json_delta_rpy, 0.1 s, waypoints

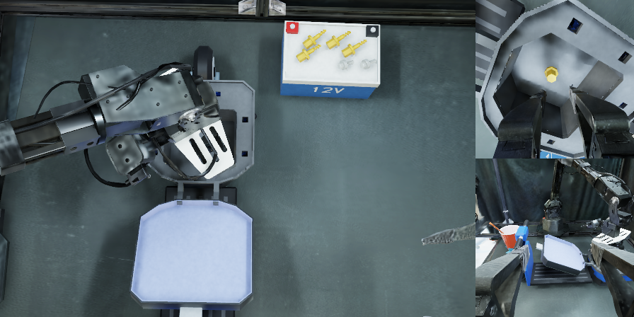R -1 -170 308, 1 100 4, 100 -1 1, 69. L 196 75 72, 2 -2 -100, 85 53 1, 26. Camera 9 18 883, 19 1 -98, 2 -100 -1

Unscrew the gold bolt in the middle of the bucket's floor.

{"right": {"position": {"x": 0.1, "y": 0.2, "z": 0.6}}, "left": {"position": {"x": -6.7, "y": 4.0, "z": -17.6}, "rotation": {"roll": 1.1, "pitch": 1.0, "yaw": -1.0}}}
